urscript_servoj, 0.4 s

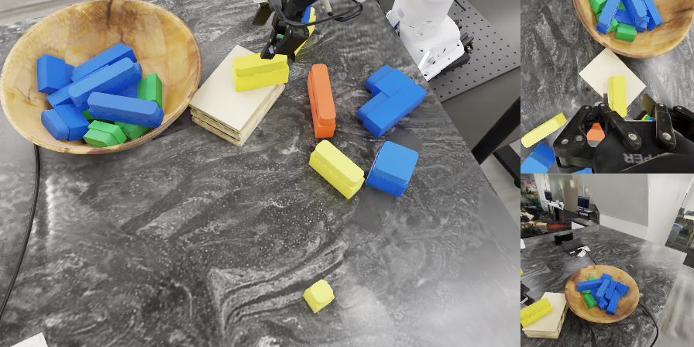R joints 4 -40 11 -158 -14 134 -145, 396 45 172, 33 -22 -92, -27 -96 13, 62. Camera 631 489 685, -21 -40 -89, -89 46 0
servoj([0.0646, -0.6997, 0.1901, -2.7631, -0.2492, 2.3308, -2.5335])
rq_move(77)

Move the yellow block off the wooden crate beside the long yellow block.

servoj([0.1239, -0.7579, 0.1241, -2.8057, -0.2520, 2.3303, -2.5613])
rq_move(76)
